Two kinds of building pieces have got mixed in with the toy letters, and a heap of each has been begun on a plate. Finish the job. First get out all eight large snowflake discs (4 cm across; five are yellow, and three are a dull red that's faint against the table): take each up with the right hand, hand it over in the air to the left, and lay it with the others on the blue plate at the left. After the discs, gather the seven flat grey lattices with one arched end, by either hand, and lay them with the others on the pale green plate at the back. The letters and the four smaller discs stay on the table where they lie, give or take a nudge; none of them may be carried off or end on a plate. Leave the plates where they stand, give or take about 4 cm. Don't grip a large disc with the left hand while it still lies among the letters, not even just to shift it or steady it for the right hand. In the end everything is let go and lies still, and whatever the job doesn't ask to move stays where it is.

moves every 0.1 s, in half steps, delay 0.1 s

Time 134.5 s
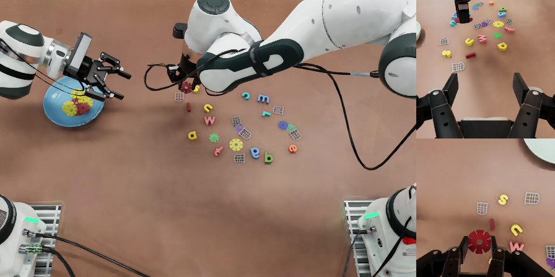C566 R490744405478597504598522503039e595625349 L451740402587545480477502403070e341624353

R415446490494528517490 L592466510492496486500
R428454496495522515490 L576470511493498488500
R432454499495522515490 L571468509493498488500
R432454503493522516490 L571464509493498488500
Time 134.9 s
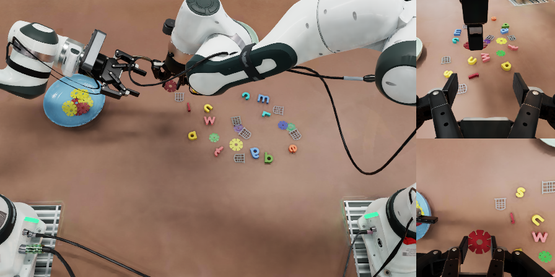C566 R479737402473596507596528491039e593625347 L463735402589540480477502403070e341627357

R436454505494520513490 L563464509491496489500
R443458506493516511490 L557468506492496491500
R457472507493510509490 L540478509494496494500
R468484505494506506490 L527488510495498496500
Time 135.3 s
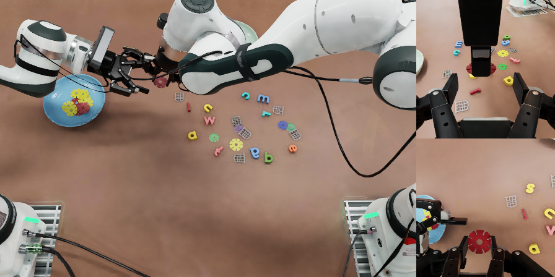C566 R473731402469594509593533482039e591625345 L470731401591536479477502403070e342628359

R477494504493504504490 L518494510494498497500
R480498502493502504490 L514496512494498497500
R480498502493502504490 L513496511494498497500
R479498501493502504490 L515496510494498497500
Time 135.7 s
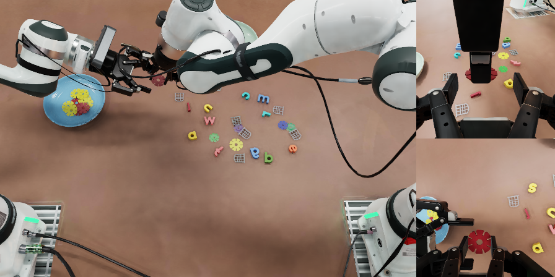C566 R472730403468594510592533481039e591625345 L471730401591536480477502403070e342629360

R482498501 L512498509
R485500502 L510500506
R492502502 L505502504
R497502502
